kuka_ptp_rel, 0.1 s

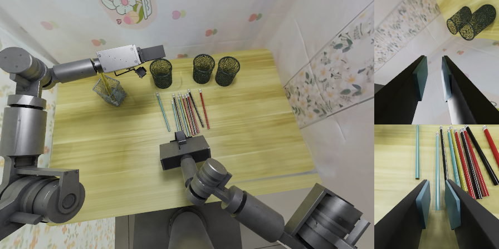R joints 130 -112 -144 -53 -11 64 50, 398 32 28, 66 13 -74, 21 -98 1, 19. L joints -126 -108 82 -67 -58 69 -157, 582 88 262, 39 -91 -14, 53 35 -78, 19. Camera 251 28 640, 30 -4 -95, -2 -100 3

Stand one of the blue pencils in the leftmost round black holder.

R: PTP_REL {A1 -0.01, A2 0.01, A3 -0.02, A4 0.18, A5 -0.02, A6 -0.20, A7 0.06}
R: GRIP(19.5)
L: GRIP(18.9)
